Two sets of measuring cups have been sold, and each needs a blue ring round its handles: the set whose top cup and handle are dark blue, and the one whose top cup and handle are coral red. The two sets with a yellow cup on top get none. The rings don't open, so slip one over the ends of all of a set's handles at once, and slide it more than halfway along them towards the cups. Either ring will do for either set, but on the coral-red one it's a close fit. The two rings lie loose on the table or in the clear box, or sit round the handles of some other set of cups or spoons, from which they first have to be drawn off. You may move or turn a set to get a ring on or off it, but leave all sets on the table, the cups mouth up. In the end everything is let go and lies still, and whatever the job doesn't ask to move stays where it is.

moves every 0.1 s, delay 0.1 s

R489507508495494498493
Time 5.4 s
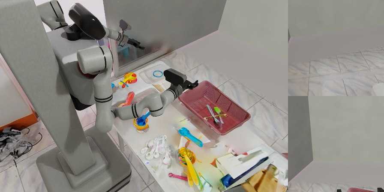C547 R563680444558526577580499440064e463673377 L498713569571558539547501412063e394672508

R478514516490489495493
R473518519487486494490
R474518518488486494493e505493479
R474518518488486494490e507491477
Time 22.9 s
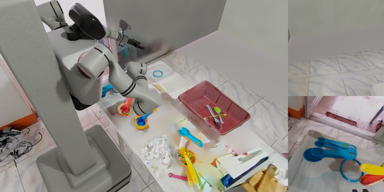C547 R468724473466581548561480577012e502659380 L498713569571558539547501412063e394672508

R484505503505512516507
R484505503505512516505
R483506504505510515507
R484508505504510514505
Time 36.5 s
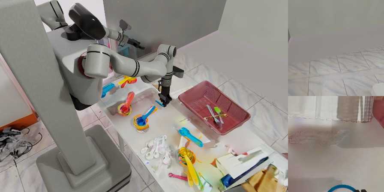C547 R532733441499597474561480423004e510648416 L498713569571558539547501412063e394672508

R498500504
R498500504
R498500504
R498500503
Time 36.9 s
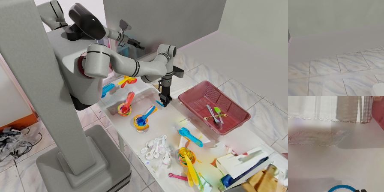C547 R532733442500597475561480423004e510648417 L498713569571558539547501412063e394672508

R498500503
R498500503
R498500503
R498500503
R498501503
R499501502
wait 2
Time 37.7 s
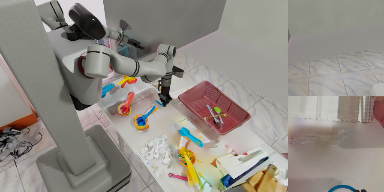C547 R532733442500597475561480423004e510648416 L498713569571558539547501412063e394672508

hold
R499501502503498503497
R497502502505496505497
R497501497504497503497
R495501494
R493501490
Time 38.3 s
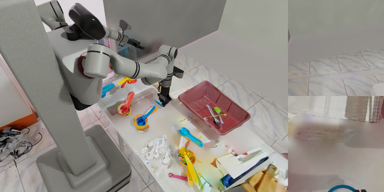C547 R530734442496598480565487425004e510649413 L498713569571558539547501412063e394672508

R493500488
R494500487
R493500486
R492500485
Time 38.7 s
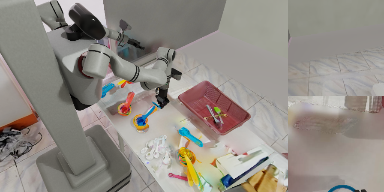C547 R527734439496598480565488425004e509652408 L498713569571558539547501412063e394672508

R491500484
R491500484
R491500484
R491500484
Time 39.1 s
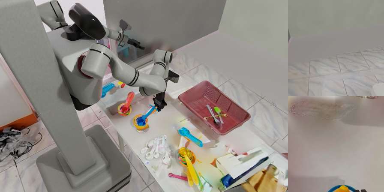C547 R522734433496598480566488425004e508655401 L498713569571558539547501412063e394672508

R491500484
R491500484
R491500484
R492500485
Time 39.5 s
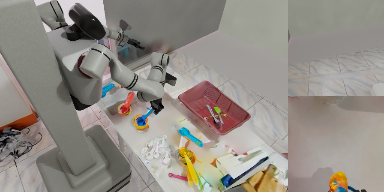C547 R519734428496598480566488425004e506657396 L498713569571558539547501412063e394672508

R493500487
R496500491
R497500493e504496491
R497500493e505495491
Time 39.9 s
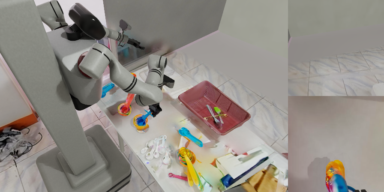C547 R516734424496598480565487425004e505659391 L498713569571558539547501412063e394672508

R498500494
R497500494
R496500494
R496500493
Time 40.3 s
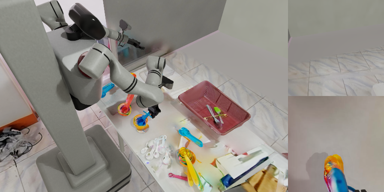C547 R514734422496598480565487425004e505658389 L498713569571558539547501412063e394672508

R498500495
R500500497e503496497
R501500498e504496498
R502499500
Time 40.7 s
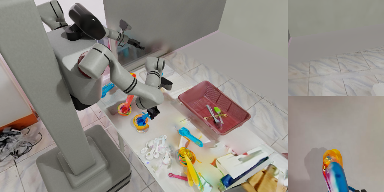C547 R513734420496598479565487425004e505658387 L498713569571558539547501412063e394672508

R502499501
hold
hold
hold
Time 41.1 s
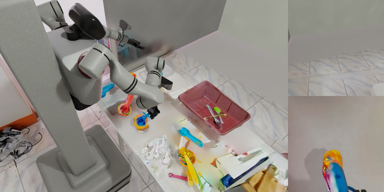C547 R513734420496598480565487425004e506657387 L498713569571558539547501412063e394672508

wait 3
R500500500500500500514
R500500500500500500509
R500500500500500500506
hold
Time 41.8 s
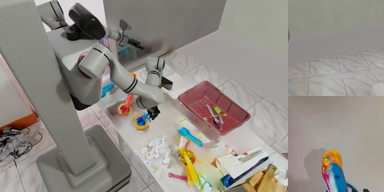C547 R513734420496598480565487425013e506657387 L498713569571558539547501412063e394672508

hold
hold
R501490502
R502480505
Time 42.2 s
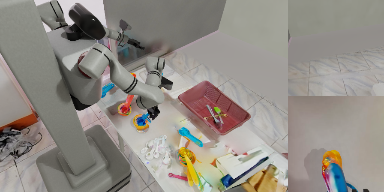C547 R513733421496598479565487425013e507656388 L498713569571558539547501412063e394672508

R511474508
R519474508
R530474509500500500509e523472510
R536474509500500500509e525466511
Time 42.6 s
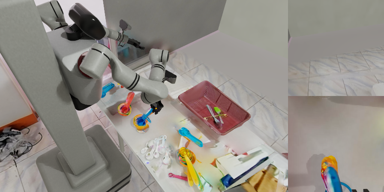C547 R519724424495598480565488425014e511651391 L498713569571558539547501412063e394672508

R541472511500500499513
R539472511500500499508
R523483508501500499505
R507494503
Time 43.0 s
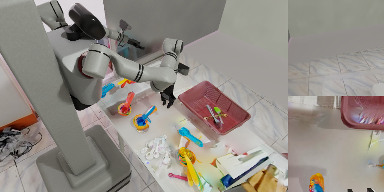C547 R533713427496598480565487425027e519640396 L498713569571558539547501412063e394672508

hold
hold
hold
L504504485499505503486
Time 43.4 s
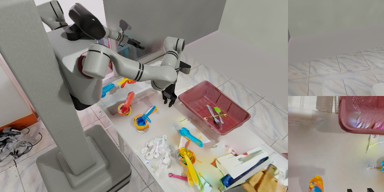C547 R534713428496598480565487425028e519639397 L498713569571558539547501412063e395672508

L507507471499509506486
L509507466498510506491
L509507467498511506483e497492520
L509507466498512506485e497490525
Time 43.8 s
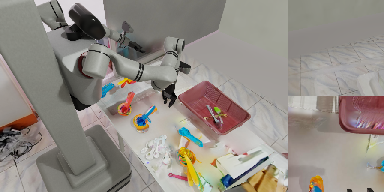C547 R534713428496598480565487425028e519639397 L501716557571564529537502407046e395671510

L507506470500511506491
L508507468499511505484
L509507466498511505485
L507507469498510505491e507491516
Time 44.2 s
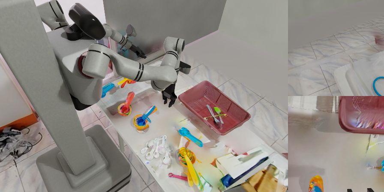C547 R534713428496598480565487425028e519639397 L504719544569571516521502402026e396669516

L505504481499507503500e503491515
L504503487500506502500
L504504486500505502500
L504504483499505502500
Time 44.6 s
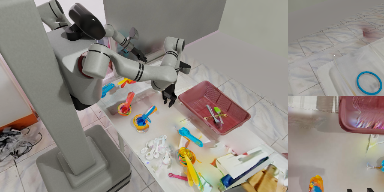C547 R534713428496598480565487425028e519639397 L506721536567574508511501401021e398666520

L503503486499505502500e505495508
L503502489499504502500e504494509
L502501494
L502502493500502501500
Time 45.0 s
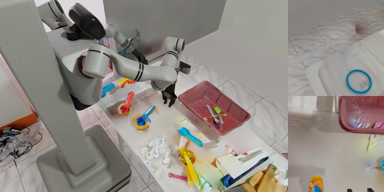C547 R534713428496598480565487425028e519639397 L508722530565576504505500400021e400665522

L502502492500503501500
L502502491499503501500
L501502492499503501500
L500501496e501496505
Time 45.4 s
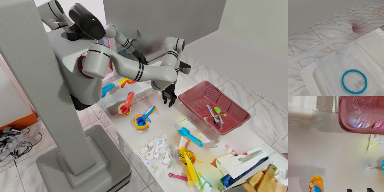C547 R534713428496598480565487425028e519639397 L508723527565576500501500400021e402664523

hold
hold
hold
hold
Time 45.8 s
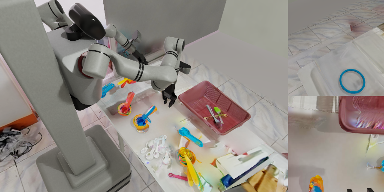C547 R534713428496598480565487425028e519639397 L508723527564577500501500400021e403664524

L513505493
L526509486500501500500
L523505485
L523505486
L527509486501502500500
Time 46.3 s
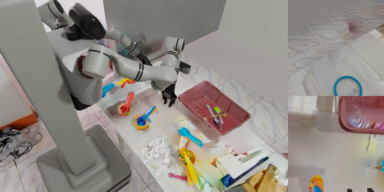C547 R534713428496598480565487425028e519639397 L517726523564577500500500400021e410663522

L522505486e520492501
L518507489e517491502
L518514493
L513508493
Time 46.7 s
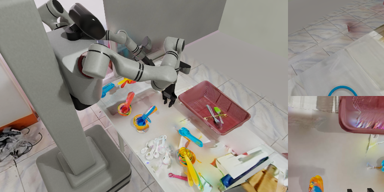C547 R534713428496598480565487425028e519639397 L525731519564577500499501400021e418660520

L509509493
L507516498
L504514497e508495500
L504509496e507494502
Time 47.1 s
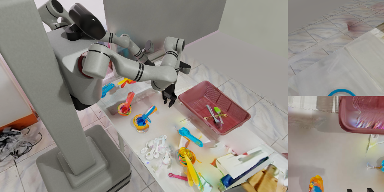C547 R534713428496598480565487425028e519639397 L528736517564577499499500400021e422659518

L503509500
L502509501
L502505497
L501504497
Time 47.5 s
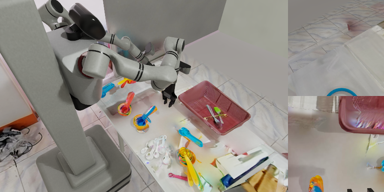C547 R534713428496598480565487425028e519639397 L529739518564577499498500400021e424658518

L501506497
L500507498
L500505497e504495503
L500504498e504495504
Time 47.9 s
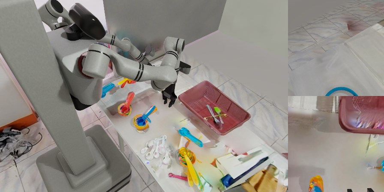C547 R534713428496598480565487425028e519639397 L529741517564577499498500400021e425658517

L499504501500501500490
L498505501500501501490
L497505500500500501483
L497504498500500501488
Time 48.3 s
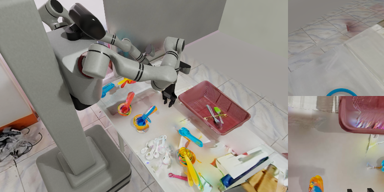C547 R534713428496598480565487425028e519639397 L529742518565576499498500400008e426657518

L498503498
L498503498
L498503498
L498503498
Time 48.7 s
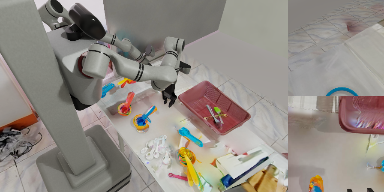C547 R534713428496598480565487425028e519639397 L529742518565576499498500400003e426657518

L498503498
L498502498
L497502498
L497503498
L498503499
L498503499
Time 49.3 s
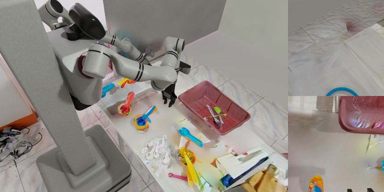C547 R534713428496598480565487425028e519639397 L529742517565576499498500400003e426657518

L498503499
L498503499
L497502499
L497502499
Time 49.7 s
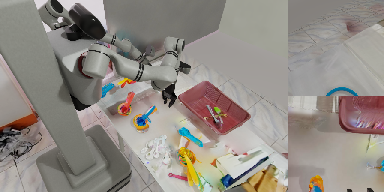C547 R534713428496598480565487425028e519639397 L530742517565576499498500400003e426657518

L497503499
L498503500
L498503500
L498503500
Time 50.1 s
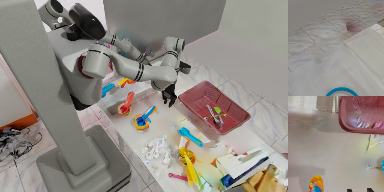C547 R534713428496598480565487425028e519639397 L530742517565576499498500400003e426657518

L497503499
L497503499
L497503499
L497488499
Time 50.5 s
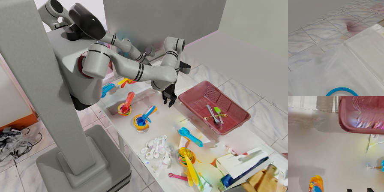C547 R534713428496598480565487425028e519639397 L530742517565576499498500400003e426657518

L497473499
L497466502500500500498
L495468503
L491473498495498501498
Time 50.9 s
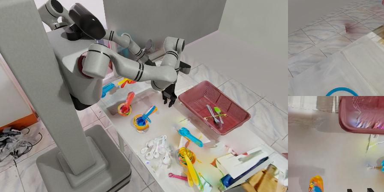C547 R534713428496598480565487425028e519639397 L528731516564576498498499400003e423656523

L487476493491497501498
L481482488487495502498
L478484484484494503498
L477488482482494504498
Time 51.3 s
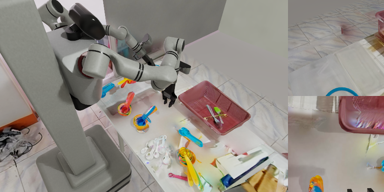C547 R534713428496598480565487425028e519639397 L523721511563577489503484401003e417655528

L478489482482494504498
L477493482482493504498
L478495482482493504498
L477498482483494505498
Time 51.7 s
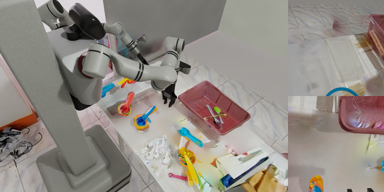C547 R534713428496598480565487425028e519639397 L514717503561575475513459410003e410657530

L478498482483494506498
L479502481482494507498
L479504480483494506498
L479507477483494507498
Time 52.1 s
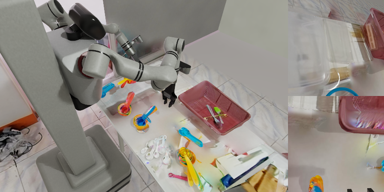C547 R534713428496598480565487425028e519639397 L505717495557572461525440424003e404659529

L479509475483495507498
L481512476485495507498
L484513479487496506498
L487512481490497505498
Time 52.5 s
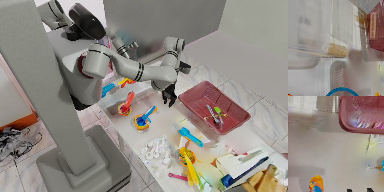C547 R534713428496598480565487425028e519639397 L497721486554568450537428441003e399663525

L492507490494499503498
L494505491495499502498
L494505491495498503498
L494506490495499503498
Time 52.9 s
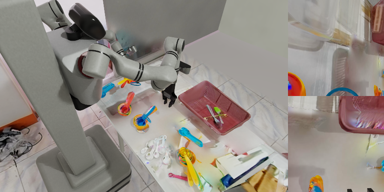C547 R534713428496598480565487425028e519639397 L494725482552566445542425449003e398665522

L495505491496499502498
L495504492497499502498
L496504493497499502498
L496503494497499501498
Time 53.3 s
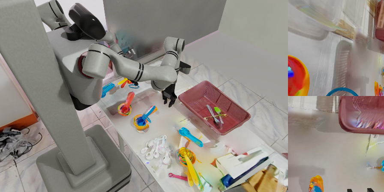C547 R534713428496598480565487425028e519639397 L492727479551564443545424454003e397666521

L496504494497499501498e498499502
L497503494497500501498e499498504
L498502499
L500500500
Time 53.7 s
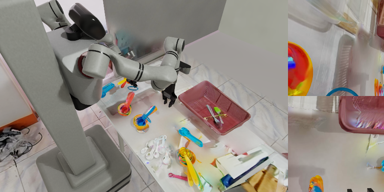C547 R534713428496598480565487425028e519639397 L490728477550563440546422457003e396666521

hold
hold
L499500499499497501498
L497500497498495502498
L496501493498497501498
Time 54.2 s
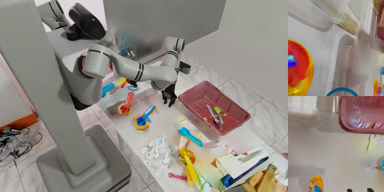C547 R534713428496598480565487425028e519639397 L490728476551563441548422459003e396666521

L497500489
L498499487
L498500487
L497500486
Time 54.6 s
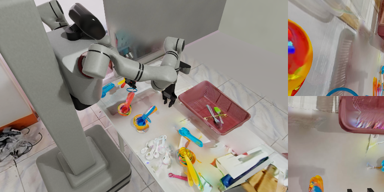C547 R534713428496598480565487425028e519639397 L489728473552562441550422461003e393667519

L497500484e497500501
L497500483e498499501
L497500484
L497500483
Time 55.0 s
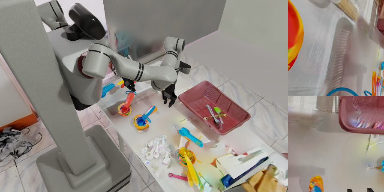C547 R534713428496598480565487425028e519639397 L488728466552562441550422461003e392668518

L497499481
L497499482
L497499482
L498500483e500500500
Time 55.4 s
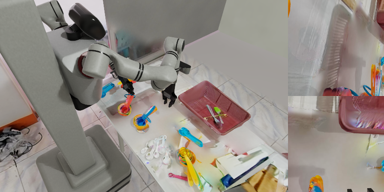C547 R534713428496598480565487425028e519639397 L486728459551562441550422461003e391669516

L498499485e502499503
L499499491
L499500493
L499500492
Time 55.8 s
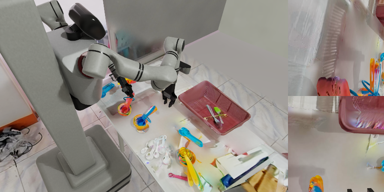C547 R534713428496598480565487425028e519639397 L485728454552562441550422461003e391669515

L499499491
L499499492e503498504
L499500492e504498505
L500500494
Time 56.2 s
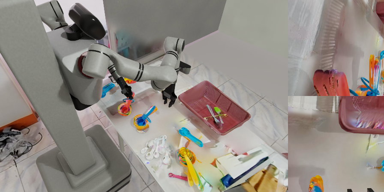C547 R534713428496598480565487425028e519639397 L485728451552562441550422462003e391669515

L500499497
L500499498
L500500499
hold
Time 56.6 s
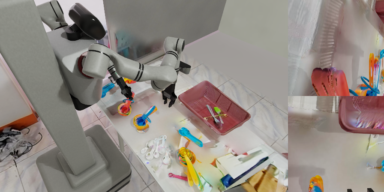C547 R534713428496598480565487425028e519639397 L485728450552562441549422461003e391669515

L500500499500500500514
L500500499500500500509
L500499499500500500505
hold
hold
